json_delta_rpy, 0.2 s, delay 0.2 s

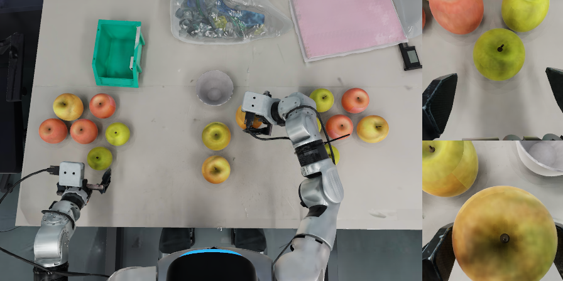R 367 -98 59, 12 57 -81, 97 -23 -2, 72. L 231 311 66, 70 -9 -71, -11 -99 1, 82. Camera 150 -3 852, 19 1 -98, -2 -100 -1

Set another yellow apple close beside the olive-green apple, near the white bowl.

{"right": {"position": {"x": 1.5, "y": 8.3, "z": -12.3}, "rotation": {"roll": -0.2, "pitch": 0.0, "yaw": 0.0}, "grip": 0.73}, "left": {"position": {"x": 17.7, "y": -2.0, "z": -15.4}, "grip": 1.00}}
